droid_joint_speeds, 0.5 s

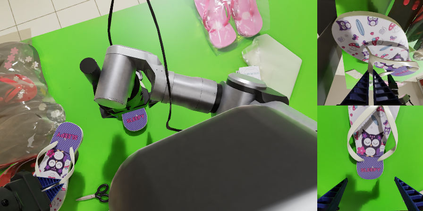R joints -50 -6 42 -77 -33 100 -28, 319 8 80, 0 0 -100, -11 -99 0, 100. L joints 22 74 4 -130 87 62 -32, 200 253 174, 6 -42 -91, 99 16 -1, 10. Camera 135 5 939, 19 -8 -98, -41 -91 0

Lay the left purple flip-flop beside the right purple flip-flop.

[-0.05, 0.03, 0.14, 0.36, -0.07, -0.34, -0.03, 0.03, 0.00, 0.00, 0.00, 0.00, 0.00, 0.00, 0.00, 1.00]
